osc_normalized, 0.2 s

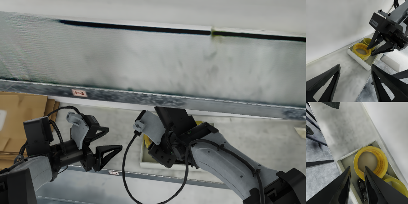R 368 75 68, 30 43 -85, 89 -45 9, 32. L 362 196 93, 54 -76 -35, -75 -63 22, 72. Camera -5 10 899, 52 9 -85, 10 -99 -5

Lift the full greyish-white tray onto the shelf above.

[-0.059, -0.064, 0.046, 0.076, -0.003, -0.015, 0.34, -0.001, -0.107, -0.043, -0.009, 0.031, -0.008, -0.47]
